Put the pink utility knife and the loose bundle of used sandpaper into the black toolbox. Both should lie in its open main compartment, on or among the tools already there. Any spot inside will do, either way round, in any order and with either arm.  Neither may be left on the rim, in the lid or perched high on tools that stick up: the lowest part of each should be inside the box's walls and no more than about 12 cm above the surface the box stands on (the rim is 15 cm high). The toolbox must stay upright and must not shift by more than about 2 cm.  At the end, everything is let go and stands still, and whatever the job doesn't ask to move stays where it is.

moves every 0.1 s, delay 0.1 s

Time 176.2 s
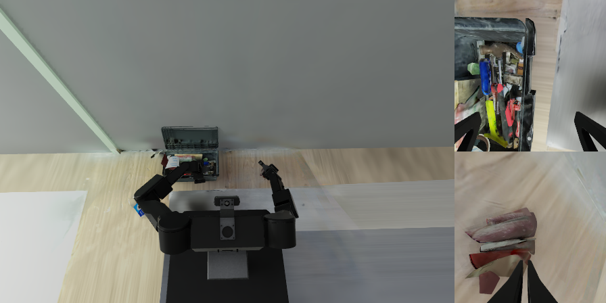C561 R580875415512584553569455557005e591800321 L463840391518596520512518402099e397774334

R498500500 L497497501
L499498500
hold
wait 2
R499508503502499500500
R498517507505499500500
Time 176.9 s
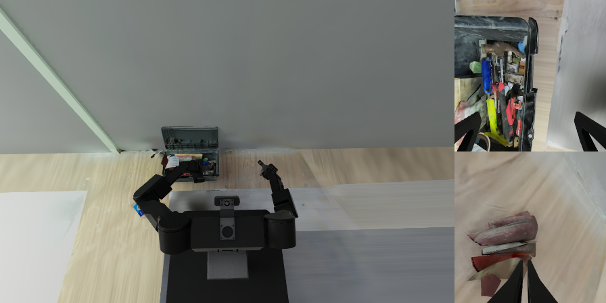C561 R580875416511583554568454557005e590800322 L462839392519596520513518402099e397773334

R497524505503500500500
R496525502501500500500
R500521500
R503517499
R504512499
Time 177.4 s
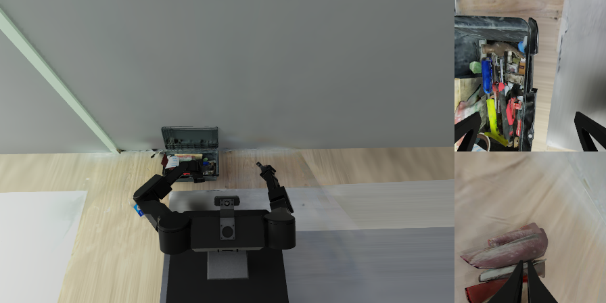C561 R578883419510580560568451555005e585799328 L462839392519596520513518402099e397773334

R502508498
R501507493496501501500
R499507489495501503500
R496506483491502507500
R496505477488503511500
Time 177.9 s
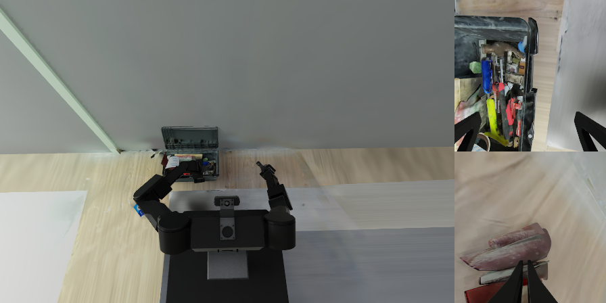C561 R577884419508582556569455556005e584798331 L462839392519596520513518402099e397774334

R499506474487503512500
R507509471487504511500
R508508470486505511500
R504509468485505511500
R503509468486504511500
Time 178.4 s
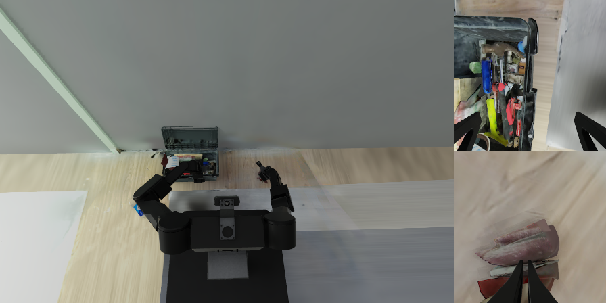C561 R571884411490593536578484561005e587798329 L462839392519596520513518402099e397774334

R503510468486504511500
R509511473489504507500
R512510480492504504500
R513497483496503502522
R514484485500503501522
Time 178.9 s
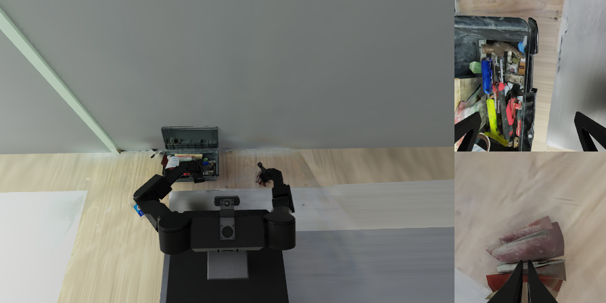C561 R568884403477595522580505560009e588798327 L462839392519596520513518402099e397774334

R521481487510502502540
R526481493516502503540
R525486495512502502540
R521491495507502501540
R513494497505502501533
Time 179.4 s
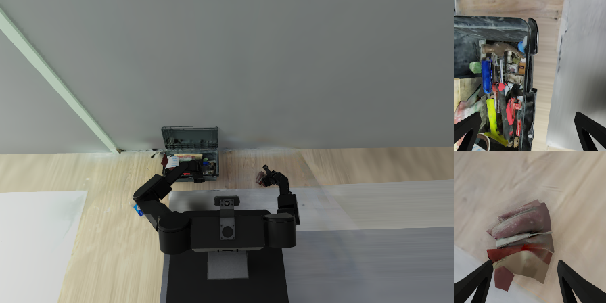C561 R574878399473590535581501559075e594802314 L462839392519596520513518402099e397774334

R510497496503501501518
R511499494500501500505
R512500495
R511500496
R500500500500500500500
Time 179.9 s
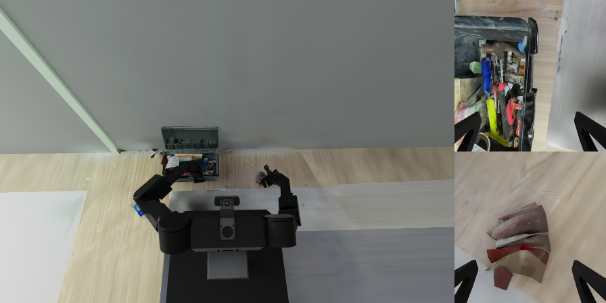C561 R574877400472588538581501559099e595802313 L462839392519596520513518402099e397774334

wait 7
R498506501498497499500
R496513501497494497500
R496521501495494496500
R495523502496495497500
R494523501497497499500
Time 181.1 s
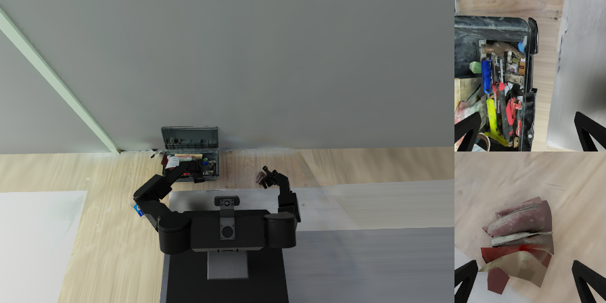C561 R574882400473590534577499564099e595800318 L462839392519596520513518402099e397774334

R492523498497498500500
R495517497
R496511498
R497505501
R495502503
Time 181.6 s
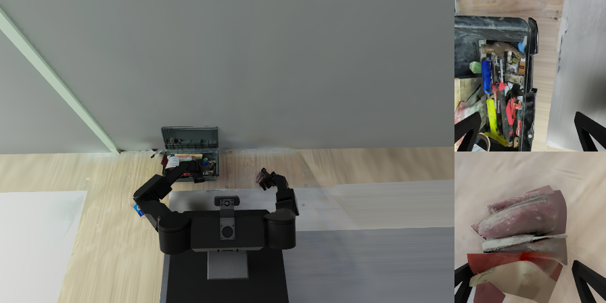C561 R574890399473591531576500565099e592798325 L462839392519596520513518402099e397774334

R494499504500499500495
R494499504500499500495
R494499504500499500491
R494499503500499500491
R495499503501500500491
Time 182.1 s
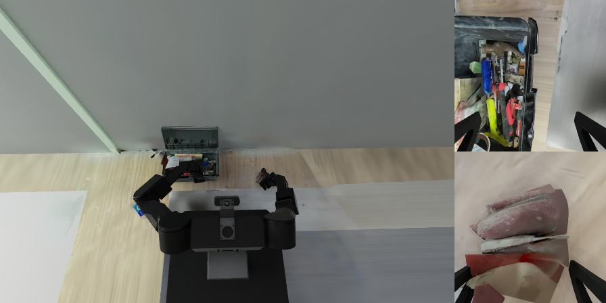C561 R573890399473591531576501565089e592797326 L462839392519596520513518402099e397774334

R498500501500500500491
R499500499500500500491
R500500500500500500491
R499500500500500500491
R500500500500500500491
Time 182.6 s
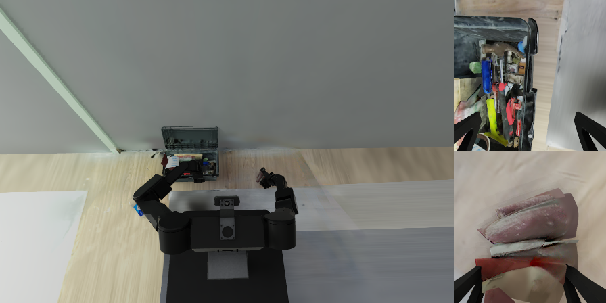C561 R573890399473591531576500565073e591798326 L462839392519596520513518402099e397774334

R499500500500500500491
R500500500500500500495
R499500500500500500495
R491489497500493500495
R482479493500487500505
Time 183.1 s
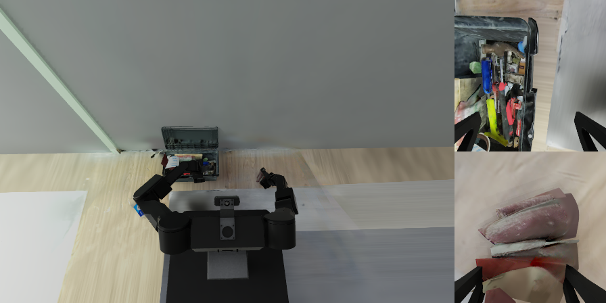C561 R572890399473592529575501566071e591798326 L462839392519596520513518402099e397774334

R470470491503479501500
R464471483502473500500
R460480481502471498500
R454489482502471499500
R448499478501471499500
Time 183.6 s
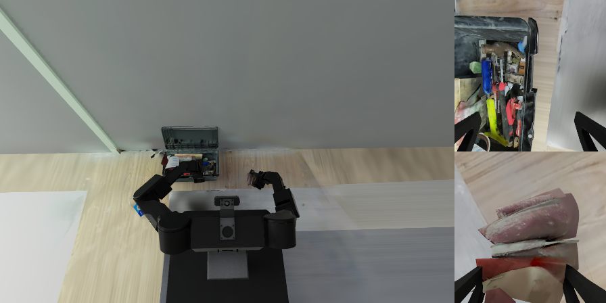C561 R550878390461591514536501593071e591799323 L462839392519596520513518402099e397774334

R444502479501472499500
R442501486501475501500
R448501492502478501500
R466508495501486500500
R480516494500492499500
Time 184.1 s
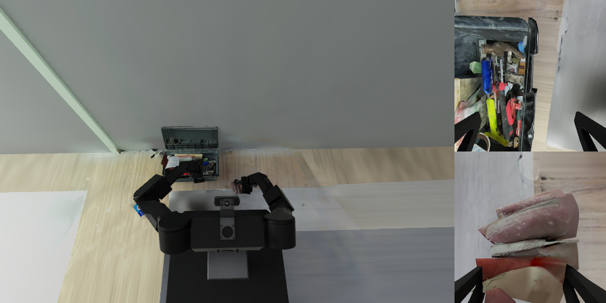C561 R527881381458591500499500600071e584799329 L462839392519596520513518402099e397774334

R493521494499497498500
R497520495
R500514499
R501509502
R502504503
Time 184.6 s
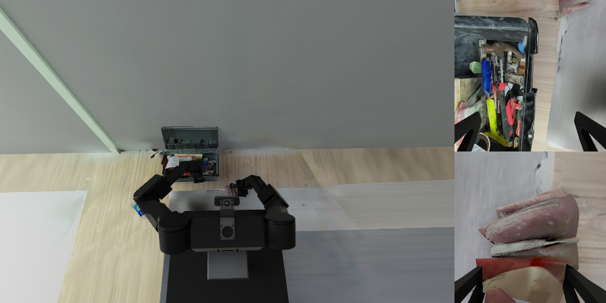C561 R521889378459591497494500600071e577799333 L462839392519596520513518402099e397774334

R503501503
R503500503
R502500503
R503500503
R503500503
R502500503
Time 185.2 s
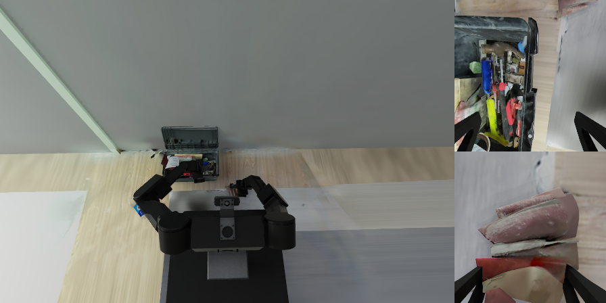C561 R522889378459591497494501600071e576799333 L462839392519596520513518402099e397774334

R501500502
hold
hold
hold
R500500500500500500526 L514503492500501499500
R500500500500500500526 L528505484499501498500
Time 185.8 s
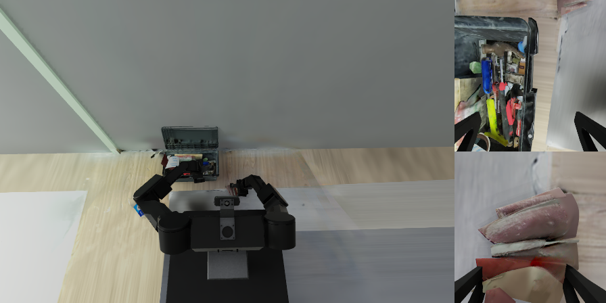C561 R522889379459591497494500600075e577799334 L462839391519596520513518402099e398774334

R507487500500500500521 L549509470497502496500
R515473501500500500506 L566510464496504493500
R526453510502506505500 L573513460495505492500
R544448511503511505500 L568515461495504494500
R552453513504518507500 L563524467495504494500
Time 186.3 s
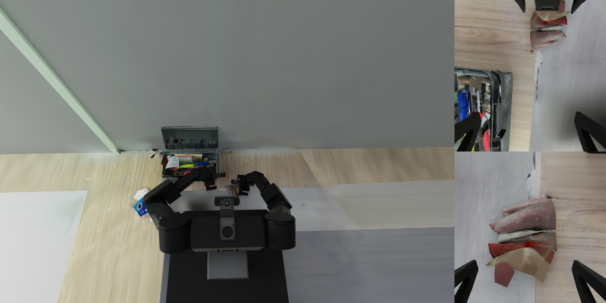C561 R528874382457590499499500600098e584799328 L488845378527595514513511401099e409785333

R548457515504523509500 L561532473496504494500
R544461516504525510500 L549547488495503495500
R543464516504525510500 L537559498494502496500
R543470513503524508500 L520563509494500499500e545509509
R541473512503522507500 L512560513495500501500e545504512
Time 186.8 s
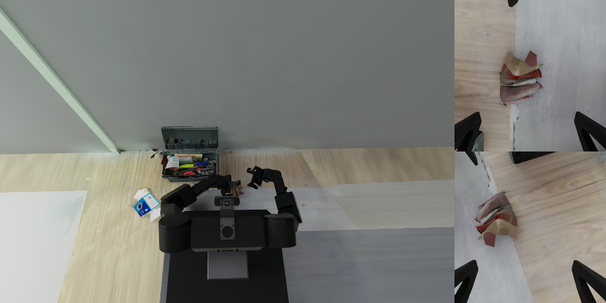C561 R544856391446581521536499593098e596801315 L511862373540591508508505400099e427794335

R532480507503516506500 L507545512496499501500
R525486504502511503500 L503530511
R517493499500506501500 L499515510
R512498496 L501505505
R509501495 L503500503
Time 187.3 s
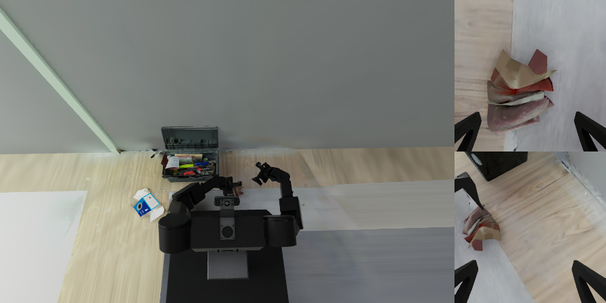C561 R552848396445576534554501584098e597802308 L514878376540591504509500400099e439795339

R509501495 L503498503
R510501495 L503498503
R510501495 L503498503
R508501496 L503498503
R504500498 L502499501
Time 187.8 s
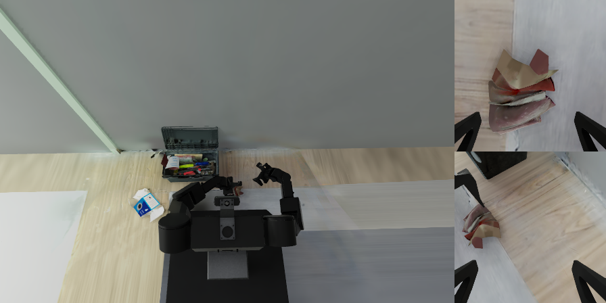C561 R554848395445576534554501584098e598802307 L514878377540592504509501400099e440794339

hold
hold
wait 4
L502506503500501499500
L503511507500502499500
L503518508
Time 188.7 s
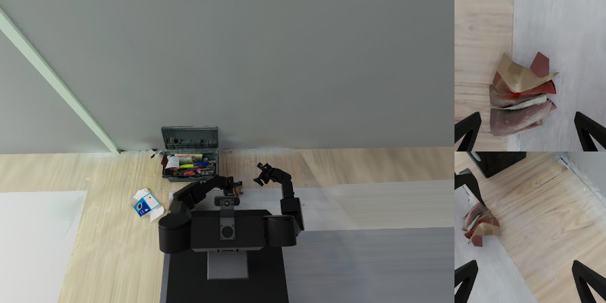C561 R554848395446576535554501584098e599802307 L515879378541591504507501400099e442794340

L503522508499501500500
L499523504
L494521503499499503500
L493515502
L495511501
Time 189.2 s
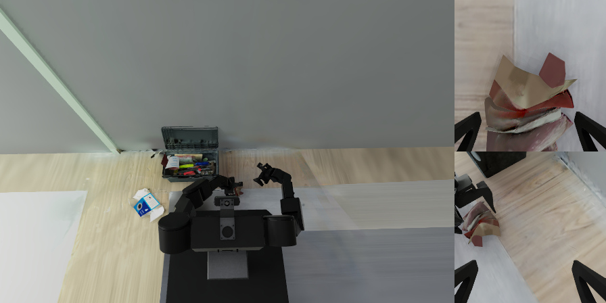C561 R554848395446576535554501584098e599802307 L517888380542591502504501400099e454791344

L499505501
hold
L501499502500500500495
L501499502500500500495
L502499501500500500491
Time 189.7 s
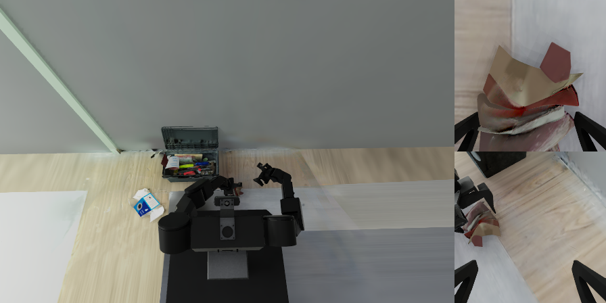C561 R554848395446576535554501584098e599802307 L516890380541591502505500400096e456791345

L502499499500500499491
L501500499500500500491
L499501499500500500491
L499501499500499500491
L499500499500500500491
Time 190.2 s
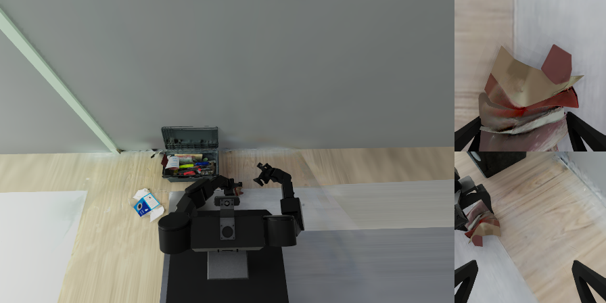C561 R554848395446576535554501584098e599802307 L516890380541591502505500400077e457790345

L500500499500500499491
L500500499500500500491
L499501499500500500491
L499501499500500500495
L498501499499499500495
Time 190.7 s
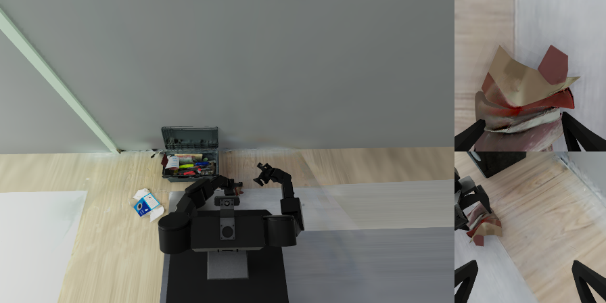C561 R554848395446576535554501584098e599802307 L516890380541591502505501400071e454791344

L497485497499497500495
L495469495499495501505
L497447494499493497500
L503433494499492495500
L510423495500492493500
